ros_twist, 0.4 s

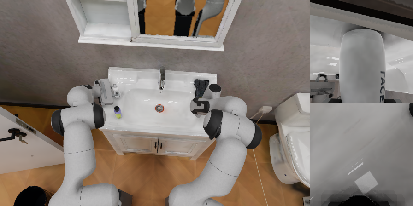R 621 -348 -37, 0 0 -100, 81 -58 0, 30. L 691 268 16, 32 -90 -31, 94 33 0, 34. Camera 4 -35 1185, 46 2 -89, 7 -100 1

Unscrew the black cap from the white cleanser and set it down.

right_twist: {linear: {x: 0.000, y: 0.002, z: 0.001}, angular: {x: 0.00, y: 0.00, z: 0.00}}
right_gripper: {position: 0.058}
left_twist: {linear: {x: 0.000, y: 0.001, z: -0.004}, angular: {x: 0.02, y: 0.00, z: 0.00}}
left_gripper: {position: 0.068}
